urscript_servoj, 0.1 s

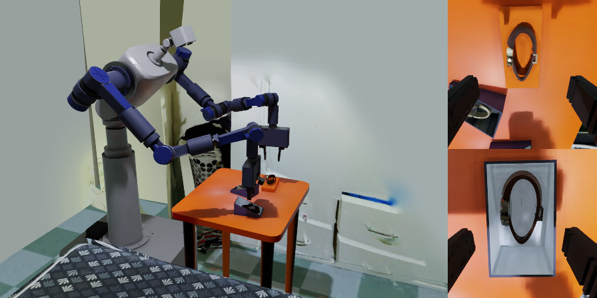R joints 1 90 63 -63 19 104 22, 579 -166 88, 0 0 -100, 6 -100 0, 55. L joints -19 116 -67 -42 -11 106 -127, 594 124 144, 2 -1 -100, 100 3 2, 58. Camera 1010 -1676 858, -32 88 -34, 94 34 0
servoj([0.0142, 1.5782, 1.0922, -1.0970, 0.3394, 1.8127, 0.3796]) # right
rq_move(85) # right
servoj([-0.3348, 2.0161, -1.1647, -0.7391, -0.1839, 1.8587, -2.2187]) # left
rq_move(74) # left

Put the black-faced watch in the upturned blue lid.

servoj([0.0519, 1.5782, 1.1038, -1.1338, 0.3522, 1.8816, 0.3876]) # right
rq_move(62) # right
